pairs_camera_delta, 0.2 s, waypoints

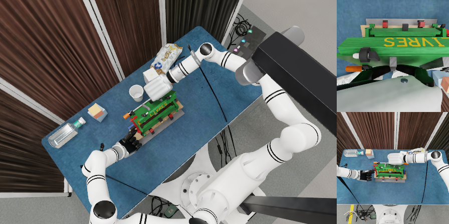R -51 -65 1055, -2 30 95, -78 59 -21, 8, tips -9 84 126, -8 117 132, -15 88 81, -33 87 76, -52 92 73. L -145 77 1054, 52 -81 28, -3 31 95, 0, tips -8 90 131, -5 113 139, 6 89 89, 23 90 84, 42 97 82. Camera 1201, 0 -33 -94

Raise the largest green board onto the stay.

R: position x=+1 y=+2 z=+0 rotation rx=+1.5 ry=-1.1 rz=+0.4 grip=-8 thumb thumb_x=+0 thumb_y=+0 thumb_z=+0 | L: position x=+1 y=+8 z=-2 rotation rx=-0.1 ry=-0.1 rz=-0.1 thumb thumb_x=+0 thumb_y=+0 thumb_z=+0 index index_x=+0 index_y=+0 index_z=+0 middle middle_x=+0 middle_y=+0 middle_z=+0 little little_x=+0 little_y=+0 little_z=+0
